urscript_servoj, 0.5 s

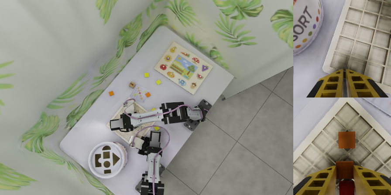R joints 47 123 89 -55 19 91, 316 26 32, 25 -22 -94, -70 -71 -2, 24. L joints -58 77 24 -28 -34 -74, 178 121 19, 54 19 -82, 33 -94 0, 4. Camera 155 66 1352, 11 -14 -98, -78 -62 0
servoj([0.8158, 2.1545, 1.5499, -0.9556, 0.3359, 1.5920]) # right
rq_move(189) # right
servoj([-1.0050, 1.3439, 0.4166, -0.4868, -0.5874, -1.2887]) # left
rq_move(245) # left

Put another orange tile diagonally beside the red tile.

servoj([0.8159, 2.1625, 1.5229, -0.9295, 0.3432, 1.5921]) # right
rq_move(201) # right
servoj([-1.0027, 1.3539, 0.4241, -0.4842, -0.5655, -1.2814]) # left
rq_move(247) # left
